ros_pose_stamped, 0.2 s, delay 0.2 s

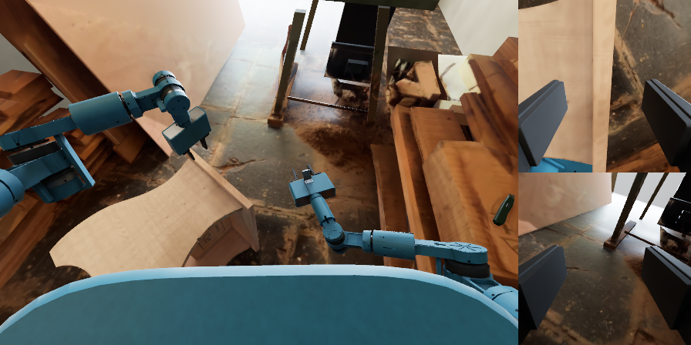R 591 -173 552, 96 15 -25, 20 -96 19, 54. L 608 215 657, 13 -3 -99, 73 -67 11, 54. Base. Camera 65 -1 1262, 59 -1 -81, -2 -100 -1
right_pose: {position: {x: 0.5910, y: -0.1734, z: 0.5522}, orientation: {x: 0.779, y: 0.140, z: 0.611, w: 0.013}}
right_gripper: {position: 0.0538}
left_pose: {position: {x: 0.6079, y: 0.2147, z: 0.6565}, orientation: {x: 0.913, y: 0.402, z: 0.054, w: 0.039}}
left_gripper: {position: 0.0542}
base: {forward: 0.0000, left: 0.0000, turn_left: 0.000}

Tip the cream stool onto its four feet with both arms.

right_pose: {position: {x: 0.4467, y: -0.0490, z: 0.4453}, orientation: {x: 0.775, y: 0.297, z: 0.546, w: -0.116}}
right_gripper: {position: 0.0536}
left_pose: {position: {x: 0.6078, y: 0.2145, z: 0.6564}, orientation: {x: 0.913, y: 0.402, z: 0.054, w: 0.039}}
left_gripper: {position: 0.0541}
